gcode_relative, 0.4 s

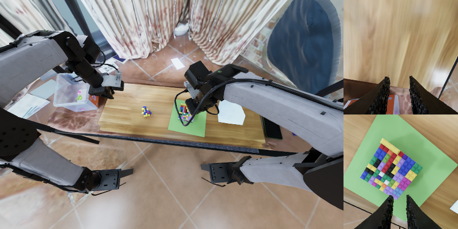R 279 -148 99, 16 5 -99, 34 -94 1, 19. L 367 246 116, -2 -11 -99, -100 -6 2, 28. Camera 60 -23 555, 40 -4 -92, -5 -100 2

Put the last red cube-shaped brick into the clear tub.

T1 G91 G1 X0.0 Y0.0 Z0.0 A0.0 B0.0 C0.0 S19.3
T2 G91 G1 X-11.8 Y-38.6 Z-10.3 A1.5 B0.5 C-15.5 S28.5
